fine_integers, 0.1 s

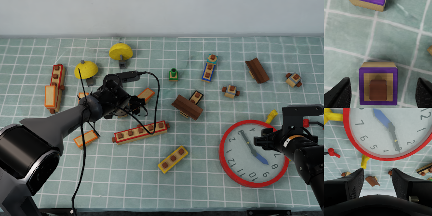R 234 -296 138, 52 -2 -85, -2 100 -4, 47. L 344 125 35, 26 5 -97, 18 -98 0, 56. Camera -7 -3 852, 40 0 -92, 1 -100 0
23370,-29650,13822,-418,25931,-430,4654,34432,12477,3495,-30779,-2852,-4069,5578

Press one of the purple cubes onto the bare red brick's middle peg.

23643,-29853,14527,-404,25669,-453,4780,34530,12960,2509,-30730,-2972,-4035,5524
